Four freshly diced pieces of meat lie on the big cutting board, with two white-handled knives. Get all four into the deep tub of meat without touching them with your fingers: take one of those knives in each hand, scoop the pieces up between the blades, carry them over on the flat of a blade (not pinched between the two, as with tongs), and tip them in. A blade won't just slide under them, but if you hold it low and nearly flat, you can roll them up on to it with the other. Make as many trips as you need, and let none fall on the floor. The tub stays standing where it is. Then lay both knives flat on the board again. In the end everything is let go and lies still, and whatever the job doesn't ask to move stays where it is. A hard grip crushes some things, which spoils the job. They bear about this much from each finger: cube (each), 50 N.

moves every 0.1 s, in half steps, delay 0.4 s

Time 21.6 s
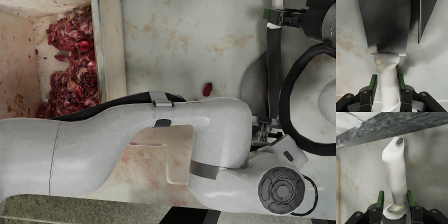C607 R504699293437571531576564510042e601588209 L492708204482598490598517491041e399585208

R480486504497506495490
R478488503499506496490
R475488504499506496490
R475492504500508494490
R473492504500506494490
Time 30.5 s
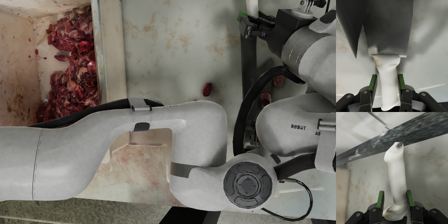C607 R491692291443565551578562509042e580578216 L495708199500599484600499493041e392584204

R497504501 L504502499
R497504501 L504502499
R499504502 L504502499
R499502504 L504502499
R501500504
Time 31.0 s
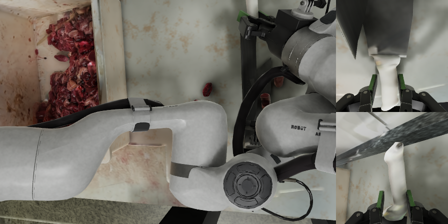C607 R491692291443565551578562509042e580578216 L495708199500599484600499493041e392584204

R500500506
R500500506
R499500504
hold
hold
hold
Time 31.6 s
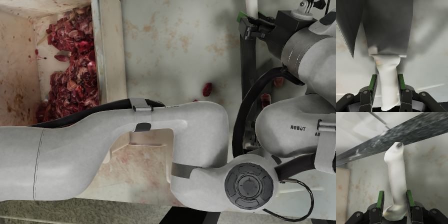C607 R491692291443565551578562509042e580578216 L495708199500599483600499493041e392585205

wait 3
R504500501498498499490
R508498503496496501490
R524498504491492495490
R539500505488490492490
R566500505490490480490
R587498504491492470490
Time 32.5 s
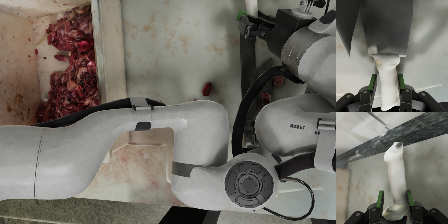C607 R491692292443564551578562509042e580578216 L496708199500599483600499494041e392585205

R580496500494494468490
R587504493493496460490 Le506488502
R589510488491500453490 Le506488502
R587518485489502446490
R582518488488504441490
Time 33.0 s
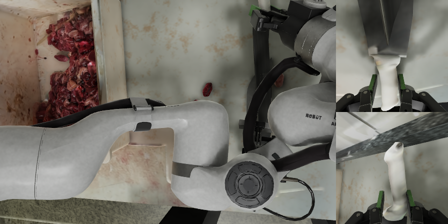C607 R501694295448571548583556509042e580574215 L496708199500599483600499494041e392585205

R577516492490506442490
R575514496489508444490 L497498501
R566514499493508453490 L497498501499502502490
R558516505494508462490 L498498499501502504490
R544520506494508475490 L499498497500502506490
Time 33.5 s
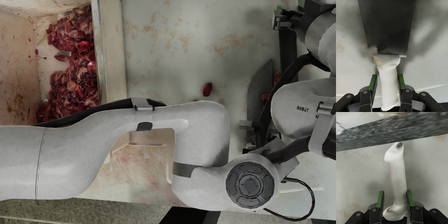C607 R515701294472585544596529505042e562564214 L496709199500599483600499494041e393585205

R535526508494508485490 L501500498499500508490
R527524507485506493490 L501500498499500508490
R525524508478506497490 L498502499501500509490
R522512510469506498490 L496502499501498511490
R520504509463504498490 L495502496500498513490
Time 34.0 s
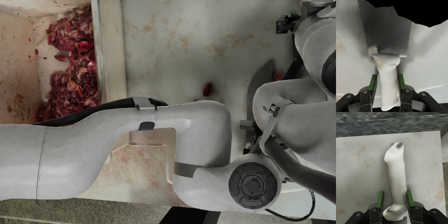C607 R522706293493591542600506503042e540560210 L495708199498599483600501492041e395584206

R520500503458504499490 L495500496500498513490
R520498498456502498490 L495500496500498513490
R521496494454500497490 L495498496500498513490
R521498494455498495490 L495498496500498513490
R522500492457498496490 L496498494501498511490
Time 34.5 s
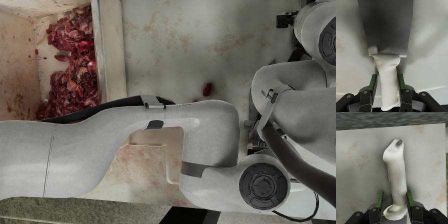C607 R522710293494596526600506502042e539561210 L496709199494598483599505491041e398582208

R522504492461500495490 L497498495501498511490
R522510492470500494490 L497498495499496508490
R523514493479500495490 L497498497499496508490e497518501
R523514493487500494490 L497498497501496504490
R523512495491500495490
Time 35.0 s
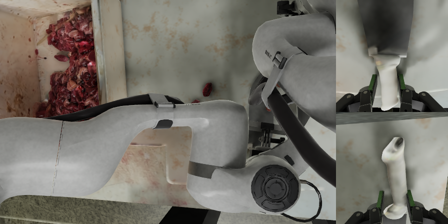C607 R522707293493600502600507501042e542561211 L496709198489598484599509491041e401582209

R523496495493500496490 L506500496
R523480495493500496490 L505502497
R516470497494498504490
R511460499496496513490
R502460501497494528490
